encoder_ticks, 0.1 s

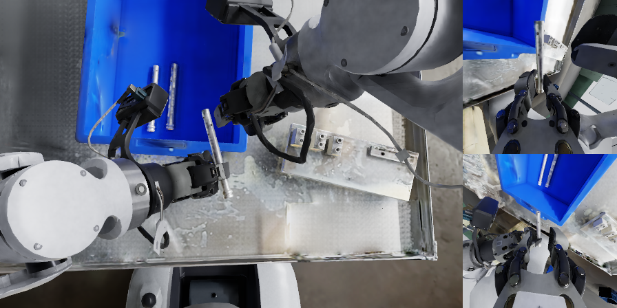R joints 43 -62 -29 -91 69 28 61, 389 -14 235, -13 48 -87, 22 -84 -50, 33. L joints -45 -44 35 -129 -102 26 -2, 320 2 198, 18 -63 -75, 19 -73 66, 10. Camera 304 8 694, 8 -5 -100, -1 -100 5
2533,1345,1719,1011,2831,2362,2737,33,1538,1547,2443,575,885,2346,2022,10

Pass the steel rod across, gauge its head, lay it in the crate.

2536,1346,1721,1008,2833,2365,2736,34,1549,1549,2429,577,886,2349,2021,0
